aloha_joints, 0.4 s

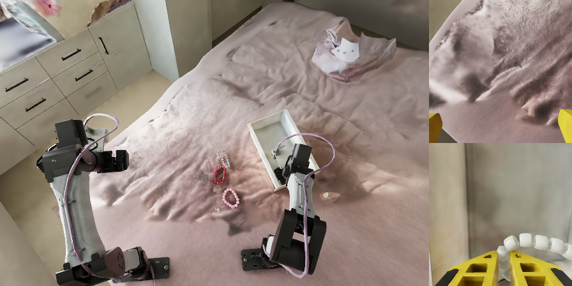R joints -23 77 46 -30 -7 -40, 300 -338 90, 50 -8 -86, 25 -94 23, 8. L joints 14 78 101 -84 6 12, 280 281 306, 48 1 -88, 1 -100 -1, 94. Camera -117 -39 979, 54 -3 -84, -8 -100 -2
[0.240, 1.370, 1.757, -1.467, 0.098, 0.201, 1.00, -0.407, 1.338, 0.809, -0.526, -0.123, -0.696, 0.09]

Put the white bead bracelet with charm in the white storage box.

[0.240, 1.370, 1.757, -1.467, 0.098, 0.201, 1.00, -0.420, 1.558, 0.901, -0.481, -0.130, -0.690, 0.04]
